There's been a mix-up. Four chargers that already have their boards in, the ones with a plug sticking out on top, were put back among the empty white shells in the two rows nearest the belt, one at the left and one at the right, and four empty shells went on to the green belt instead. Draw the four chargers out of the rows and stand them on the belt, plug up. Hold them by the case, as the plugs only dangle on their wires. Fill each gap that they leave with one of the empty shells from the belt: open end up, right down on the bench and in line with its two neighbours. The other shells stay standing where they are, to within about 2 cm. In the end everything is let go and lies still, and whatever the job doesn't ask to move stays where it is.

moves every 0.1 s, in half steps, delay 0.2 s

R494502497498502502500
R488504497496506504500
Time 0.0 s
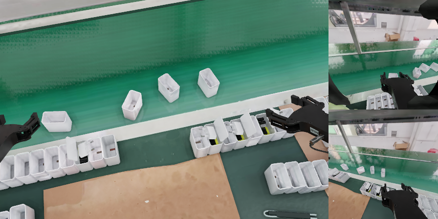C560 R560637332461558572587498549062e606634248 L424637323495558582600498507062e421636233

R481506494487514505500
R479508493481520508500
R475504493477528509500
R473506493470538513500
R469502492468546512500
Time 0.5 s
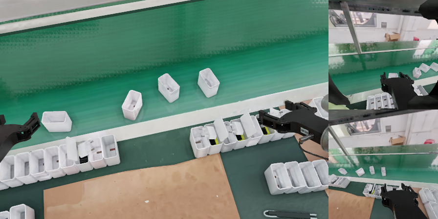C560 R557639331465563570592508539062e604632252 L424637323495558582600498507062e421636233

R467502492468552514500
R465502492472554513500e443430570
R465504492473558511500e441430559
R472502495477560507500
R469504492481562508500
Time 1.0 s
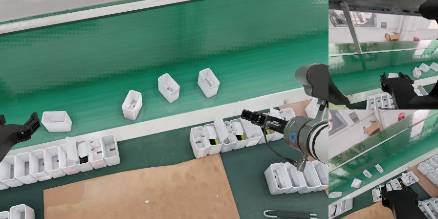C560 R549643327487581557594528481062e590617273 L424637323495558582600498507062e421636233

R465512490483562506500
R469510492485562504500
R474514495490564503500
R476520495492564499500
R486522498496556498500
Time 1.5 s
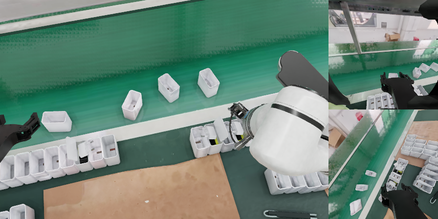C560 R542647325513589543562527426062e572604282 L424637323495558582600498507062e421636233

R492520501498548498500
R500516502498534498500e472476501
R498510502500520498500e488472501
R502500504500508498500
hold
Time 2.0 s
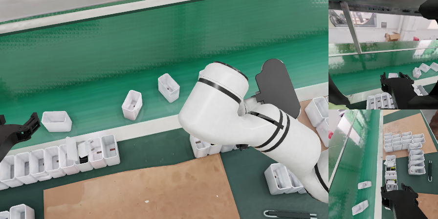C560 R540652325530590531526523406062e558600284 L424637323495558582600498507062e421636233

hold
hold
hold
R505512505
R511524509
R513532512
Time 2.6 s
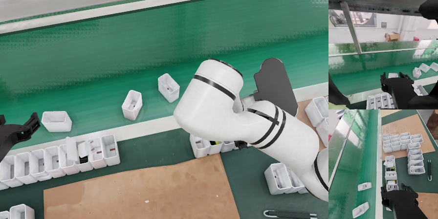C560 R541652325531590530523523405062e558598284 L424637323495558582600498507062e421636233

R511534509e522502501
R507528507e520494500
R505518507
R503516508
R505516509
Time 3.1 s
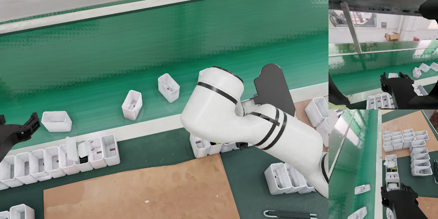C560 R543659328532590530523523406062e561599284 L424637323495558582600498507062e421636233

R504520504
R504522502e512498499
R504520500e512494499
R504510502
R504512500
